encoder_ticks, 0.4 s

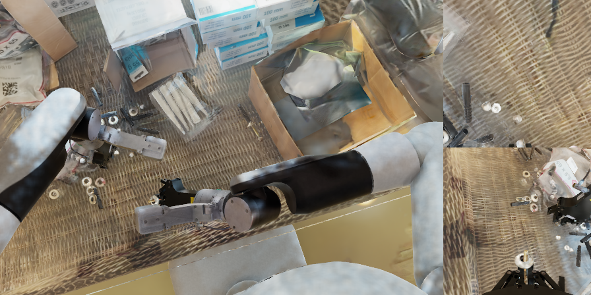R joints 60 28 -86 -121 58 51 -19, 299 141 102, 33 67 -67, 94 -18 28, 4. L joints -87 42 109 -81 -4 13 -68, 454 238 11, 0 0 -100, -89 45 0, 16. Camera 183 36 932, 22 -6 -97, -26 -96 0
2729,2362,1066,668,2703,2631,1827,4,1054,2522,3288,1126,1999,2192,1272,16

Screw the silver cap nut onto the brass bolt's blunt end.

2729,2362,1066,668,2703,2631,1827,0,1054,2522,3288,1125,2000,2192,1273,0
